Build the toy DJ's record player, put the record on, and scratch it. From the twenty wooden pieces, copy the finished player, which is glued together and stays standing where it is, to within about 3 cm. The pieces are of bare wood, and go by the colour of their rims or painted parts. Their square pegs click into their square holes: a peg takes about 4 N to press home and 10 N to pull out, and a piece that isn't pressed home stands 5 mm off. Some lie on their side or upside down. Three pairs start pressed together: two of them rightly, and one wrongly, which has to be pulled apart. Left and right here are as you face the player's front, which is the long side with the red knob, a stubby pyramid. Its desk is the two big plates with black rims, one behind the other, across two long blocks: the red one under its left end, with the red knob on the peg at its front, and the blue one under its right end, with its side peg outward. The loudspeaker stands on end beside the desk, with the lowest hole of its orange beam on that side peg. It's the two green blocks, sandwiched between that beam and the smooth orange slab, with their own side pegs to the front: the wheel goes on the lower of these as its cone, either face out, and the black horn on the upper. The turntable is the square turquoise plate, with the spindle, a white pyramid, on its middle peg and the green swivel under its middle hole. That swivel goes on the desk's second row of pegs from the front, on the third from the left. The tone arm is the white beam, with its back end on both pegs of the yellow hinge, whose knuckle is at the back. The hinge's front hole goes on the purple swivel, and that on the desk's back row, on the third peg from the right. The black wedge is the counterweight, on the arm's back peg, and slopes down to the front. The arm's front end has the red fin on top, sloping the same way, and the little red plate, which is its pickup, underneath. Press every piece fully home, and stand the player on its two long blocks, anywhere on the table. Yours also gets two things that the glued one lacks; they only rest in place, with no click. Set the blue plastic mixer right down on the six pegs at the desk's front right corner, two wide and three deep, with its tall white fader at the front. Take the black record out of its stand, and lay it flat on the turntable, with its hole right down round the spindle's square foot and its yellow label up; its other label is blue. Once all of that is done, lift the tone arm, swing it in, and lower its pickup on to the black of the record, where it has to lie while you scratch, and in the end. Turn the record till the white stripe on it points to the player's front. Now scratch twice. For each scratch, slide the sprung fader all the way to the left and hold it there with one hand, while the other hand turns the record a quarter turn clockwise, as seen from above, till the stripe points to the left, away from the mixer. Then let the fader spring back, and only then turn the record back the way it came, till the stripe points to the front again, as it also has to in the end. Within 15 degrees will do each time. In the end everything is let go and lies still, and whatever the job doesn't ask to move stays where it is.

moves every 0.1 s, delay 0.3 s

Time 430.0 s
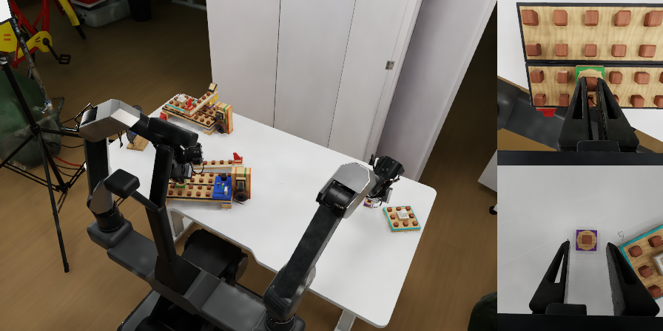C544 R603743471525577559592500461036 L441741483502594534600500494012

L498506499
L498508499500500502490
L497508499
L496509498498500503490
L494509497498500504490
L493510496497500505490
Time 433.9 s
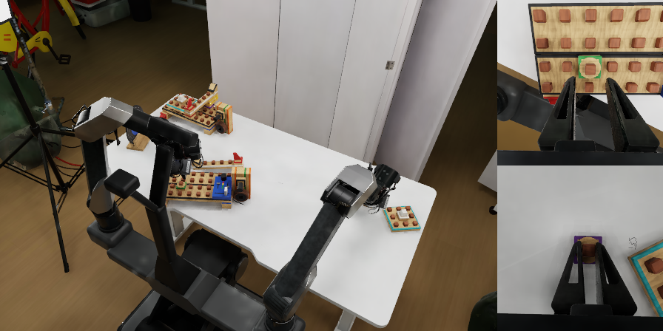C544 R605754474525577559592500461013 L441733481502594534600500493034

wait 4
R500490500 L496500508499502499540
R500481501 L493501517497504498540
R490477508500499501490 L488501527497505496540
R481474516 L486502532497505495523
R472479519500497500490 L490504535499505495510
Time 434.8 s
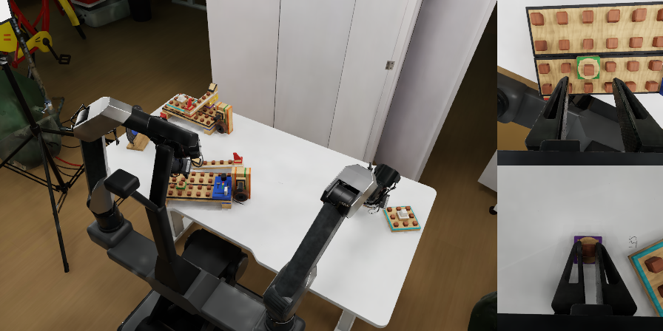C544 R604753473524578558592501461012 L440733483505595532599499488067

R469483519500496500490 L495506537501505495500
R469485518500497500490 L497507537502504495500
R468485518499497500490 L497508538502504496500
R467485517499497499490 L497508538503504496500
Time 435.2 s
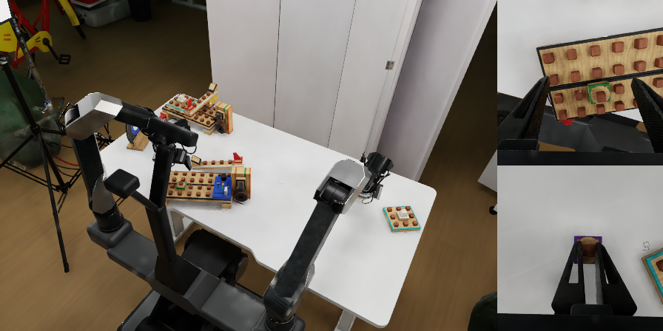C544 R595746479522579558593502463012 L438734496516594529597491476089

R467485516500497499490 L496508538504504497500
R466485514500497500490 L493507537505504498500
R466485513 L493507537505503498500
R465485512500497500490 L491507537505503498500
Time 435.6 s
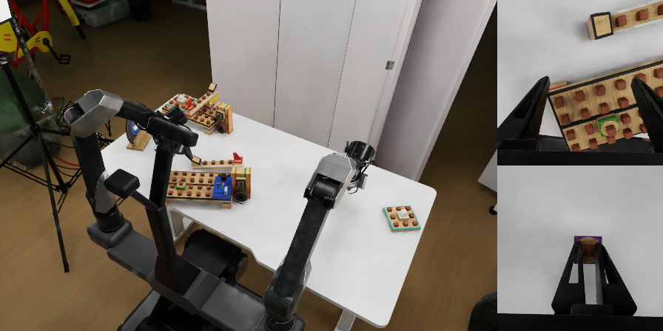C544 R582742485520580557594501466012 L438735510525591533593487467089

R464486511500496500490 L490507536506503498500
R465486511501497500490 L489506536506503499500
R464487510501497499490 L489507536506503500500
R464487509500497499490 L489507537506502500500
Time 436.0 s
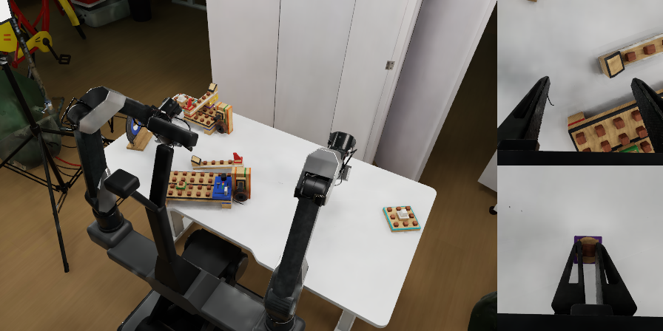C544 R569737490517581557595502469012 L436736525531587539590487458089

R463487508500497500490 L489507537506502500500
R463488509500497500490 L489507535506502500500
R463489509501497500490 L489507533505501500500
R462491508501497499490 L490507528504501501500
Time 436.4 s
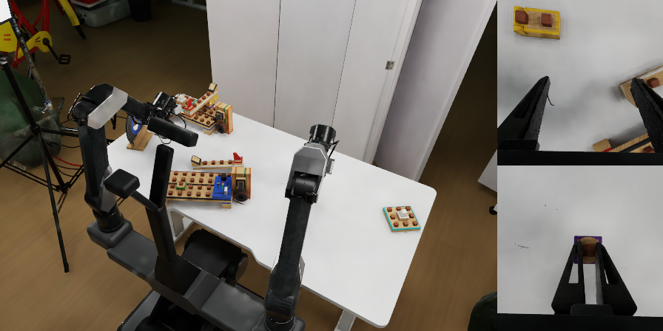C544 R555734493516581557596501472012 L432738538533583545587491452089

R462491506501497499490 L491506525504501501500
R462492507501496500490 L492506520504501500500
R463493507501496500490 L492506518503500500500
R463495507501497499490 L492507514502500501500
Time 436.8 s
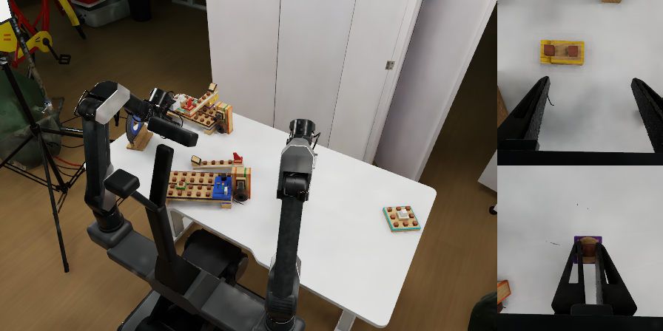C544 R541731496514581557597501475012 L429740549534580550586495449089

R462496506500497499490 L493507513
R460498506500497500490 L494506511502500500500
R461501507501497500490 L495505510
R462503505500497500490 L495507507501500501500
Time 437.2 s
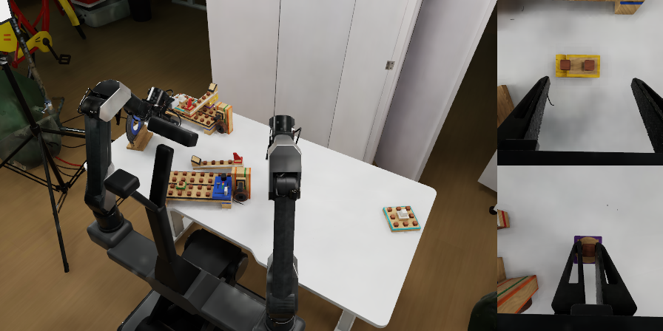C544 R526728498512580559598500479012 L427742554534578552585498448089

R462502504500497500490 L495509505
R461502504501497500490 L496509504
R461503504501497499490 L497509502
R461504502501496499490 L497511501
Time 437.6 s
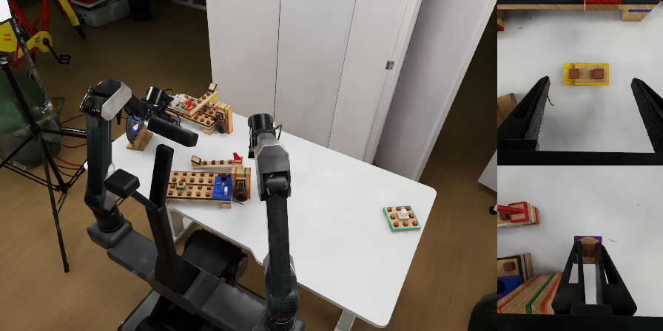C544 R512729500510580559598501482012 L427742558534576554585499447089

R461504501501496500490 L497511500
R461503500501497500490 L497509499
R461503499501497500490 L497506500
R462504497501497500490 L498503500
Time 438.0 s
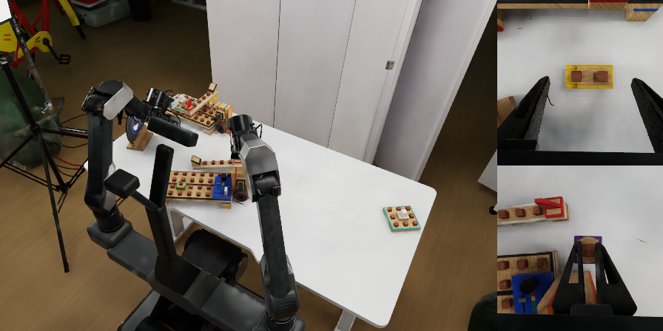C544 R497730500508579561599500486012 L426745559534576555585500447089

R465504496 L498503500
R469504496501498500490 L498503500
R473504497501497500490 L498503500
R478503497 L498503500
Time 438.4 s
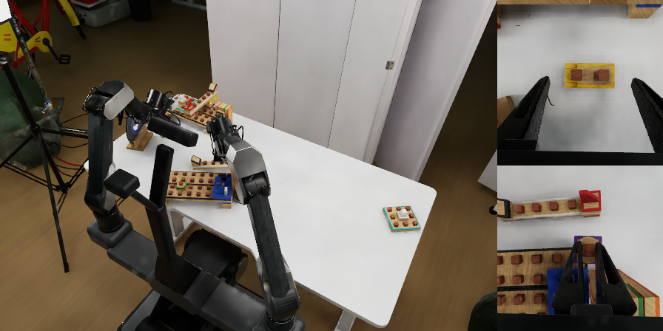C544 R483731499507578562599500488012 L426745558534577555585500447089

R481503498 L499502500
R484503498501499500490
R486504498
R489504499
